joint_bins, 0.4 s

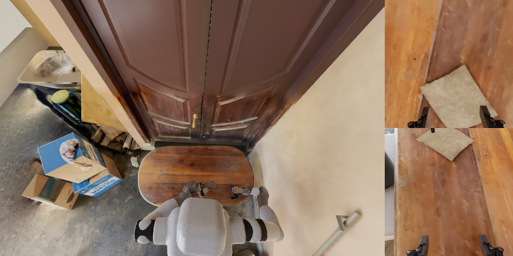R joints -6 41 -21 -54 -9 -33 54, 227 -293 57, 8 65 -75, 99 -12 0, 70. L joints -7 5 56 -72 29 47 -37, 255 -54 50, 6 -29 -96, -98 -21 0, 70. Camera 59 23 1519, 48 0 -88, -1 -100 -1

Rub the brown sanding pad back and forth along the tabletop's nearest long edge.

138 126 122 140 121 117 132 255 109 104 145 167 135 125 120 255
